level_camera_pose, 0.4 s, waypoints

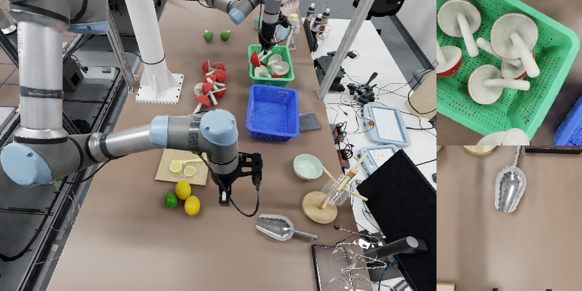R 33 679 294, 9 99 -6, -8 -5 -100, 52. L 263 765 1179, 0 100 0, 43 0 -90, 20. Camera 1011, 1 82 58, 100 -1 0
R508670324509599494492495400052 L566691545500600500543500410020

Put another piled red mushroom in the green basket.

L575709550483599499504500400000
